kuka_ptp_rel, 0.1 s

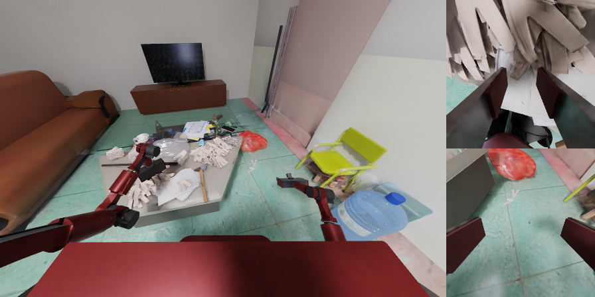R joints 110 -76 -85 -78 18 52 -10, 628 -434 39, 74 -1 -67, 0 -100 1, 91. L joints -122 -85 107 -76 -10 107 -62, 595 468 84, -2 8 -100, 74 -67 -7, 35. Torso joints 270. Base. Camera 91 0 809, 75 1 -66, 0 -100 -1

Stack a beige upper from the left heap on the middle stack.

L: PTP_REL {A1 -0.10, A2 1.08, A3 -5.61, A4 0.73, A5 -0.45, A6 0.95, A7 4.27}
L: GRIP(34.3)
